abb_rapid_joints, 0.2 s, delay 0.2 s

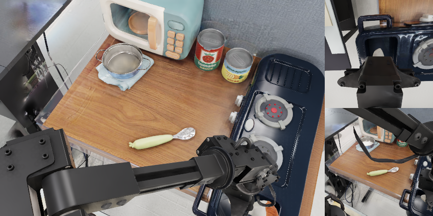R joints -42 4 33 -11 49 -125, 193 -204 86, -1 -16 -99, 100 -1 -1, 16. Camera 17 -136 615, 46 23 -86, 45 -89 0
MoveAbsJ [-41.5,3.9,33.0,-11.5,48.5,-125.3], vmax, fine, tool0;
g_MoveTo 16.1;

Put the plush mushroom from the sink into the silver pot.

MoveAbsJ [-37.1,1.3,32.3,-10.8,52.7,-122.7], vmax, fine, tool0;
g_MoveTo 0.0;
